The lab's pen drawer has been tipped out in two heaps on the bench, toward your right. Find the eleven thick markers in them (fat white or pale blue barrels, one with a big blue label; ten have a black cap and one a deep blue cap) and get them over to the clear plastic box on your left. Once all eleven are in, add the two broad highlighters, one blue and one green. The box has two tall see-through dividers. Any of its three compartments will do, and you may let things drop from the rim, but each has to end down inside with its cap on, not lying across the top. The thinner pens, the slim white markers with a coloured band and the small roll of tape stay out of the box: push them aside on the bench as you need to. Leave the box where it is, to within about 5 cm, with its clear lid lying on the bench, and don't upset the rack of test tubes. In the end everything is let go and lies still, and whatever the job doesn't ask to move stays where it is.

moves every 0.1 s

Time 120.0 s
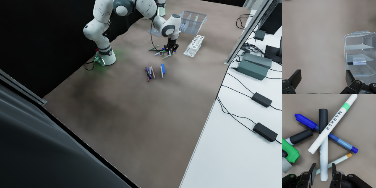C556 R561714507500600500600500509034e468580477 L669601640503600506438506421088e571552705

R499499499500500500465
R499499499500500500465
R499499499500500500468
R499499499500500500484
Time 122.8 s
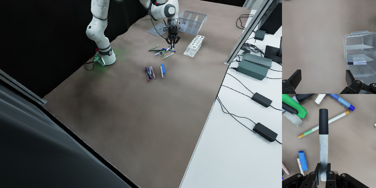C556 R562689494505586449600500510015e461569494 L669601640503600506438506421088e571552705

R501501502
R501502501
R501502501
R501502501
R501502501
R501502501
R501502501
R501502501
R501502501
R504494508501500499490
R507487516502501498490
R514471534506503495490
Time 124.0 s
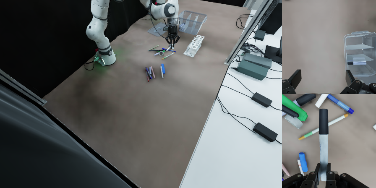C556 R562688496505587451600500509015e460569495 L669601640503600506438506421088e571552705

R521456548509505492490
R527445562512508489490
R529440570515511486490
R531448578517513485490
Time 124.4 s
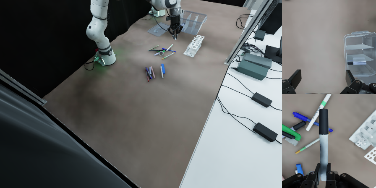C556 R570674515511593464599489502015e459568497 L669601640503600506438506421088e571552705

R532458582520515484490
R535472586522516484490
R538482588525517484490
R540491590527518485490
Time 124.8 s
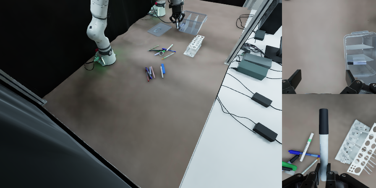C556 R577664541523596483595474484015e459568501 L669601640503600506438506421088e571552705

R542498592528518486490
R544503594529518487490
R545505596529517488490
R545506597529516490490
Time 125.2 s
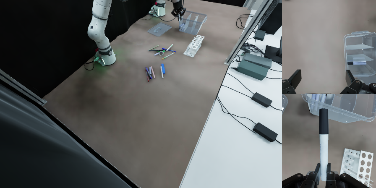C556 R587662568535593505587470461015e464573505 L669601640503600506438506421088e571552705

R545505597528515491490
R547509595526513493490
R549514594524512494490
R548524586519510495490
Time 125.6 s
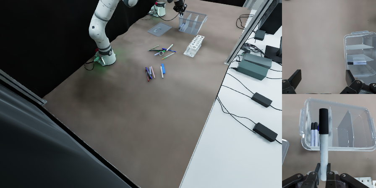C556 R596664595543587523579476444015e473585513 L669601640503600506438506421088e571552705

R548531578515508496490
R541530560509506497490
R535525544506504497490
R526515526503504497490
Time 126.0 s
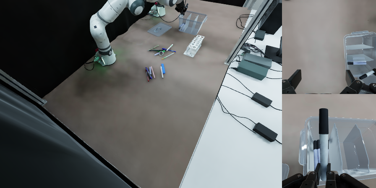C556 R604673612545584530577480439015e479602523 L669601640503600506438506421088e571552705

R519505513502503498490
R513499506501503498490
R509497503
R506499503
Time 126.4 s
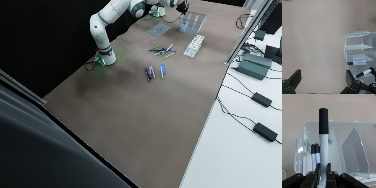C556 R607673614547583530576480438015e481607526 L669601640503600506438506421088e571552705

R505501504
R504503504
R503503504
R502503503
